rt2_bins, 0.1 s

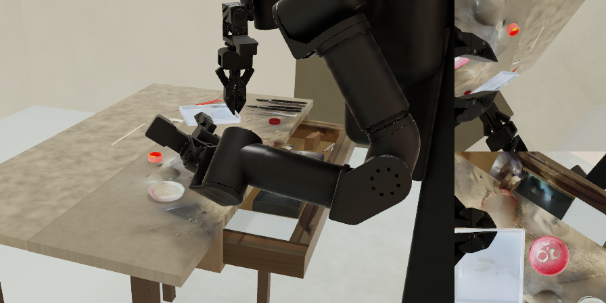R 390 -28 117, -1 1 -100, 58 81 0, 5. L 355 169 121, 78 -63 -6, -33 -48 82, 51. Camera -451 999 542, 60 -71 -38, -76 -65 1

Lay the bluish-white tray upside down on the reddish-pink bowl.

0 127 128 128 128 129 128 255 126 120 126 116 137 129 131
